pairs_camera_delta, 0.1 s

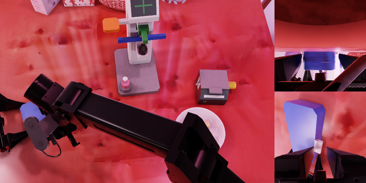R -227 79 719, -44 25 86, 49 87 -1, 27. L -316 77 756, 83 -12 54, -40 -80 45, 87. Camera 711, 0 -48 -88

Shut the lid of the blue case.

R: position x=+2 y=+1 z=+2 rotation rx=-0.3 ry=+0.8 rz=-0.3 grip=-1 | L: rotation rx=+0.1 ry=-0.1 rz=+0.1 grip=+1
